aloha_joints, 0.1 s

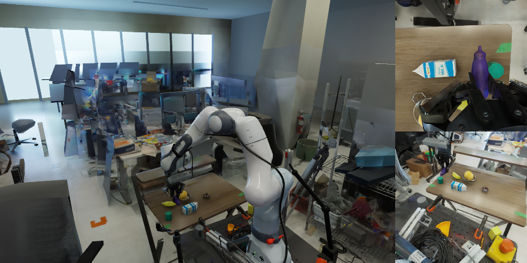R joints 17 29 8 -116 -5 135 20, 505 234 93, -16 -4 -99, -14 99 -2, 24. Camera -659 631 920, 86 -40 -31, -42 -91 0
[0.294, 0.508, 0.137, -2.018, -0.085, 2.350, 0.348, 0.27]

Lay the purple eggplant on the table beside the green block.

[0.306, 0.638, 0.106, -1.884, -0.128, 2.326, 0.346, 0.00]
